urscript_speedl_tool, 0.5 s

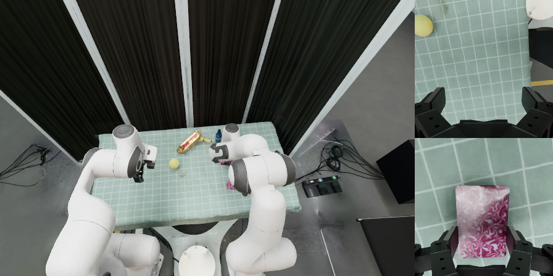R 140 1227 632, 0 100 0, -11 0 -99, 52. L -277 949 419, -2 100 0, -5 0 -100, 85. Camera 1265, 2 84 54, 100 -2 0

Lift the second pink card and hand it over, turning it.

speedl(in_tool([-0.001, 0.001, -0.020, 0.00, -0.01, 0.00]), a=5) # right
rq_move(219) # right
speedl(in_tool([0.000, 0.000, 0.000, 0.00, 0.00, 0.00]), a=5) # left
rq_move(0) # left
